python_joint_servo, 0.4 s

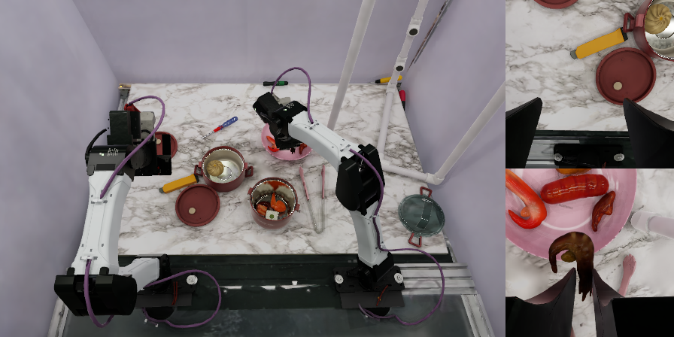R joints 35 124 112 -62 30 25, 406 -96 107, 47 -27 -84, 4 -95 32, 18. L joints -1 67 73 -62 -1 0, 259 310 225, 57 1 -82, 2 -100 0, 86. Camera -169 51 972, 49 -2 -87, -1 -100 1
right.servo_j([0.615, 2.170, 1.954, -1.091, 0.518, 0.440])
right.gripper.move(0.018)
left.servo_j([-0.010, 1.161, 1.267, -1.079, -0.021, -0.002])
left.gripper.move(0.086)

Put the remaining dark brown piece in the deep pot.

right.servo_j([0.786, 1.872, 1.700, -1.062, 0.267, 0.043])
right.gripper.move(0.011)
